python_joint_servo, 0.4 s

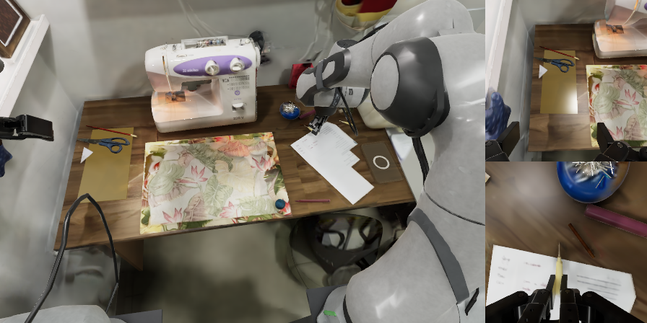R joints -1 29 -5 -117 5 145 -52, 590 -365 38, 0 0 -100, 67 -74 0, 9. L joints 4 -63 6 -161 0 126 8, 352 354 392, 48 -2 -88, -2 -100 1, 88. Camera -18 6 817, 54 -9 -84, -13 -99 3
right.servo_j([-0.014, 0.501, -0.088, -2.048, 0.081, 2.537, -0.910])
right.gripper.move(0.009)
left.servo_j([0.075, -1.098, 0.104, -2.802, 0.008, 2.194, 0.141])
left.gripper.move(0.088)

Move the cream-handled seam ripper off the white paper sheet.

right.servo_j([-0.012, 0.502, -0.091, -2.048, 0.073, 2.537, -0.905])
right.gripper.move(0.000)
